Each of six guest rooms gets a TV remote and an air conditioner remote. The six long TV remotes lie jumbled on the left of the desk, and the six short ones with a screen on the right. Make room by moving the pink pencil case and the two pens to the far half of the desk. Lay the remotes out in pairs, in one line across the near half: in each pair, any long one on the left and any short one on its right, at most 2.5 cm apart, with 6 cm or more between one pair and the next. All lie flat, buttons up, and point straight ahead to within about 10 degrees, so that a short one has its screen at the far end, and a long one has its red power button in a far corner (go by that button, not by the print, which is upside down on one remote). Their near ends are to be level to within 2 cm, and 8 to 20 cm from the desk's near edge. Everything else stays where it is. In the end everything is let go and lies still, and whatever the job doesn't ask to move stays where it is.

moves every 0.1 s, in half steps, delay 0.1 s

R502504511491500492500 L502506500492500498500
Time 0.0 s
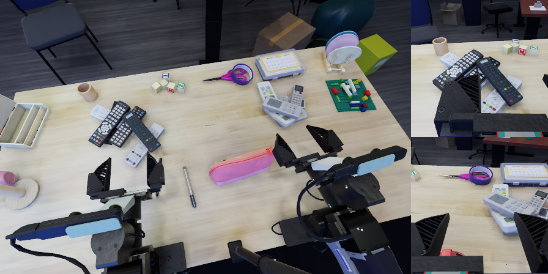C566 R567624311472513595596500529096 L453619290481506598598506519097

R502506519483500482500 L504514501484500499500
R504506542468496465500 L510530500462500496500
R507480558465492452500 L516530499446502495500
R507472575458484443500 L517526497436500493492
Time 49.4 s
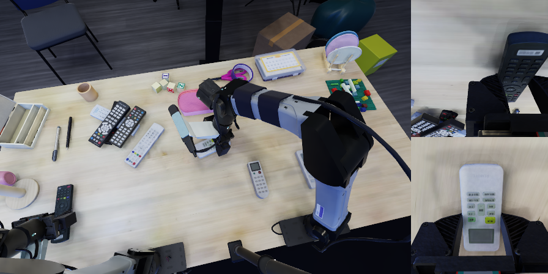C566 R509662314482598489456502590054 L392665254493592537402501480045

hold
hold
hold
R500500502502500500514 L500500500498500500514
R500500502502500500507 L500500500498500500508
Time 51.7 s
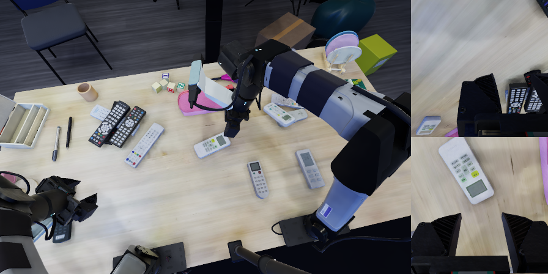C566 R521637324479598495520509598061 L420644271498594534430475567061

R592514549481620482500 L596524531480618537500
R594518548481622482500 L591524533482618537505
R594520548481622482500 L587524532482616537500
R594524548483622482500 L585522531485616536505
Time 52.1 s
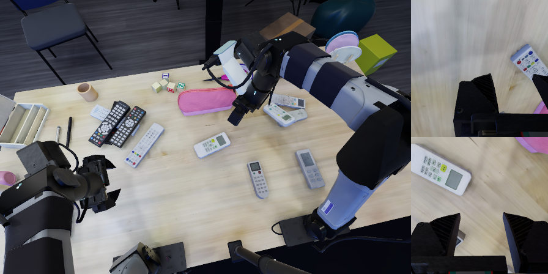C566 R533638333481598498570515570064 L438645280502596528488472595067

R594526550483622482500 L583520535487616536500
R596530552483622484500 L580520539489616536505
R595534554483622484500 L579520544489618535500
R595536556483624484505 L577514554491618533500
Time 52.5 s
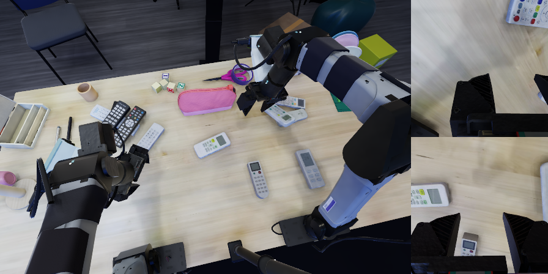C566 R546638339482598501597517518064 L457647286504598521550480584073

R595542556483624484505 L577508564496620532500
R595544554483624484500 L579508565498622530506
R598542552484624487500 L581510563498622530506
R598542552486624487500 L583512564496622528506
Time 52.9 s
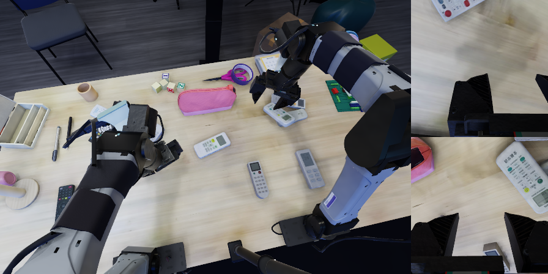C566 R558640348485599504591515461069 L473647295504599516592490539078

R600542553486624487500 L585512564497624526500
R600542553488624487500 L585516562497626524505
R600544553488624487500 L586518560498628522500
R601546547488624489505 L586520558498628522505
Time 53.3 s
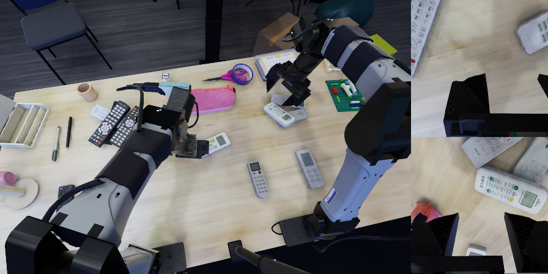C566 R570641355488599508553513416069 L491647305505599513597498478083

R601546547490622490505 L588520559498630520500
R594546539489612492500 L582522551498620518500
R587544534489602492500 L573524545496612518500
R569542522490578490500 L547524530495586513500
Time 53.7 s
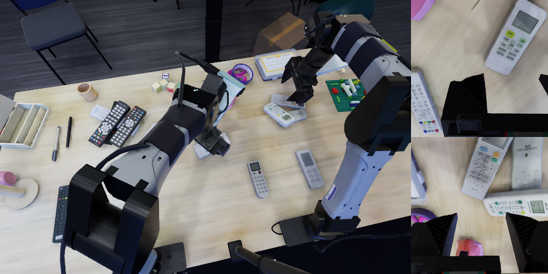C566 R582643362491599512502512401073 L507646314506599512568505427086

R557542511488558489500 L529526520496564511500
R543540500486538489500 L509528508494540509500
R537540497488524489500 L501528506495524507500
R534540495486516489500 L499528506496514507500
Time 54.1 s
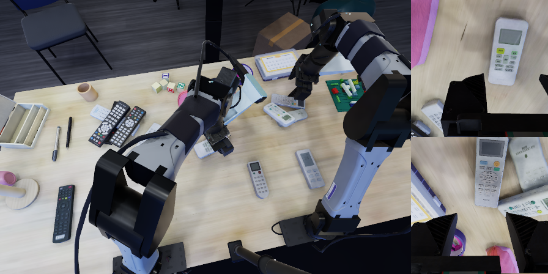C566 R584643365493599513482512402073 L511646315505599510548506413086

R534540493486512489500 L499528506497510505500
R534540493486510489500 L498528508497506505500
R534542493486508487500 L500528508497506504500
R530538492488506489500 L498524508497504504500
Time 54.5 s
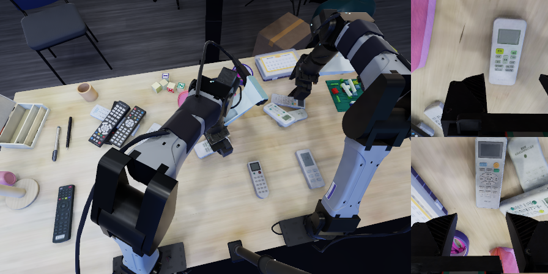C566 R586645365495599511479510403073 L511648315504600508546505411086

R520522494493504493500 L500514508
R509506496 L500502508
R502496498 L502496509
L501496506
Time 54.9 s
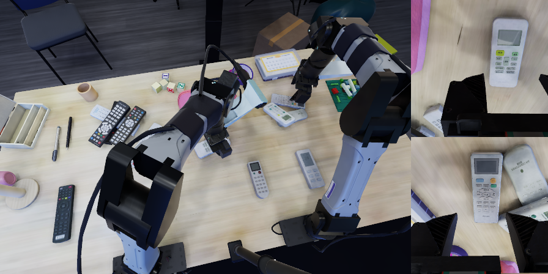C566 R589648364499600508477507403073 L511650315503600507544505410086

R498496500 L501498504
R496496499
R496498499
R498498500
R496498499
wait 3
R498496502
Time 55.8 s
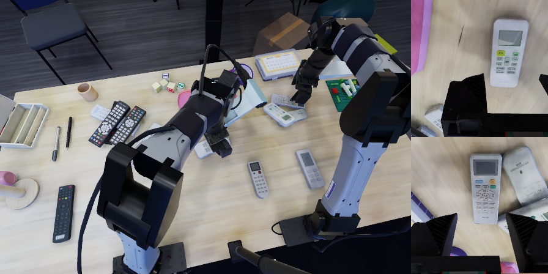C566 R589649363499600507477506403073 L511650315503600507544505410086

R498494502
R497494504
R497494504
R497492504
R497492504
R491510504500498500500 L500518500498500502500
R485528505496498501500 L500536500493500503500
R485552505492498500500 L500560500489500506500
R485576505487500502500 L498578498484500507500
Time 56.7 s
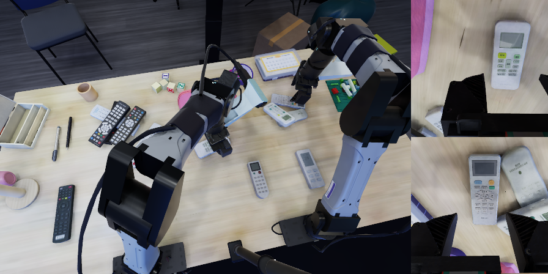C566 R589649363499600507477506403073 L511653316502600506544504410086

R485588505485500501500 L498572498486500507500
R489594504485500501500 L498556500491500504500
R491578504487500502500 L500534502495500503500
R493560507492500500500 L500524500
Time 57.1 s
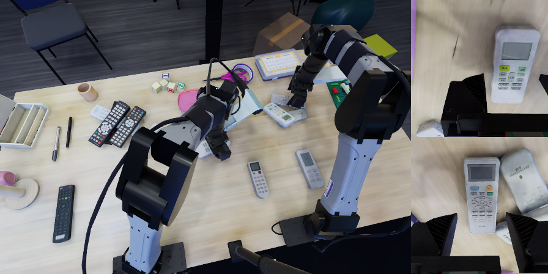C566 R588657363499600501477501403073 L511663316499600500544500410086

R493550505494500501500 L500516498
R493544507 L499512496
R493542505 L497512495
R493542503 L497512493
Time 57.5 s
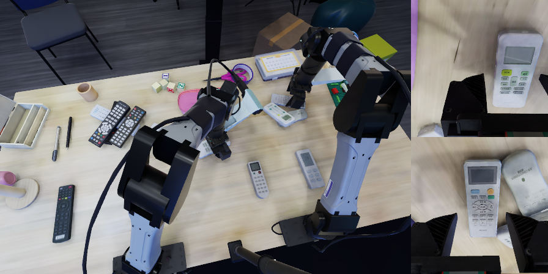C566 R588658363499600501477501403073 L512663316500600501544501410086

R491542502494500501500 L497512493495500503500
R492542500494500501500 L497510493495500503500
R494536501494500501500 L497510493
R496522501 L499504496
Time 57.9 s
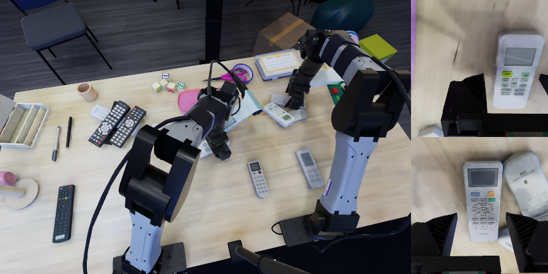C566 R587662363499600499477499403073 L511665316499600499544500410086

R498506502
R497496504
R497494504
R497494504 L499500496
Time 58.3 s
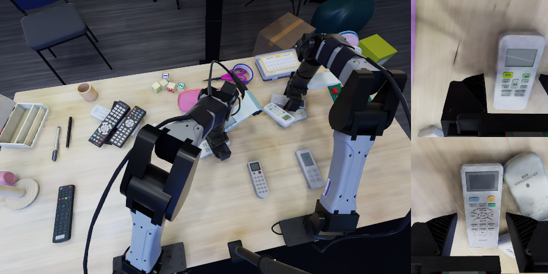C566 R587664363499600498477498403073 L511665316499600500544500410086

R500494502 L499500496
R500494502 L499500496
R500494502 L499500496
R500494502 L499500496
R500496502 L499500496
R500496502 L499500496
L499500496
L499500496
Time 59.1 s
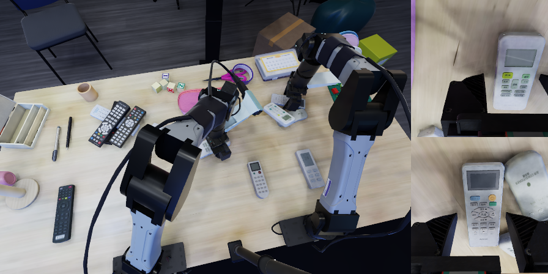C566 R587663364499600499477499403073 L512665316499600500544500410086

L496500497
L496500497
L496500497
R500500498500500500460 L498500498498500500460
R500500498500500500460 L498500498498500500460
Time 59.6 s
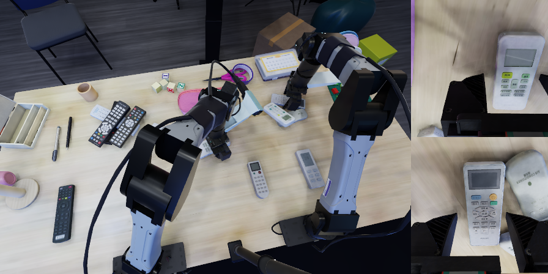C566 R587663364499600499477499403054 L511665316499600499544500410068

R500500498500500500460 L498500500498500500460
R500500498498500500460 L498500500500500500460
R500500498498500500460 L498500500500500500460
R500500498498500500460 L498500500500500500460
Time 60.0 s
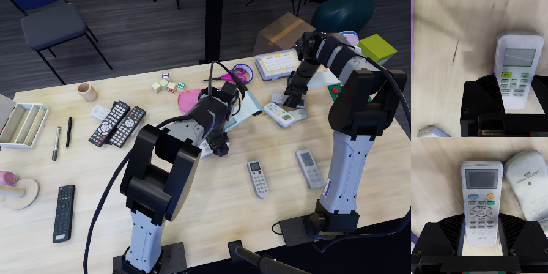C566 R587663364499600499477499403046 L511665316498600499544500410054

R500478498502500500490 L500486500
R500456498506500499490 L500474500502500498490
R490406490514494501490 L500436500507500495490
R481358484522490500490 L501400504511500494490
R437360451522472502490 L473388491514488493490
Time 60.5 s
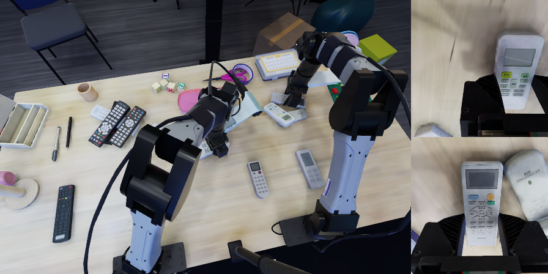C566 R586659364498600502477502403046 L511663314497600496544498410054

R397388416516454503490 L445382479518478491490
R367438392505440503490 L411408456514466493490
R357474398504434503490 L386448438505456495490
R363488409505434505490 L381480431500454498490
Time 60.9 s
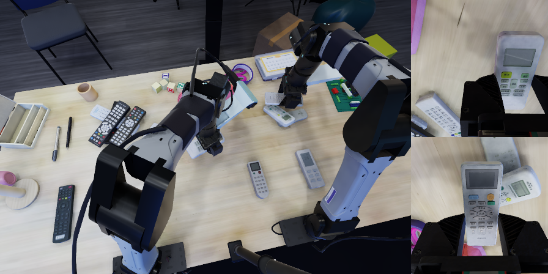C566 R567645348497600503503503400046 L499649310500600503556502417054

R368482414511436506490 L387492432501454496490
R369472419515436509490 L396488440505454495490
R367468418516436509490 L398482449511454494490
R364470418516436511490 L399482455513456495490
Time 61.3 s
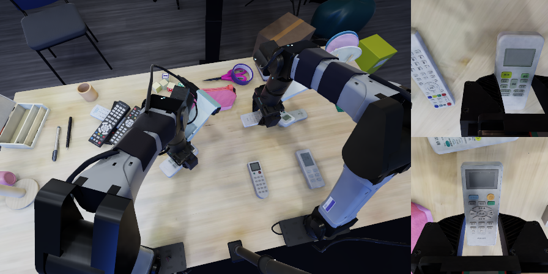C566 R545646331495600500537502407046 L479650296498600496575499434054

R364476414514438511490 L399488453513456496490
R365478412512438513490 L399492453511458496490
R367478412512438513490 L400494451511458496490
R367476412513438515490 L398494451511460498490
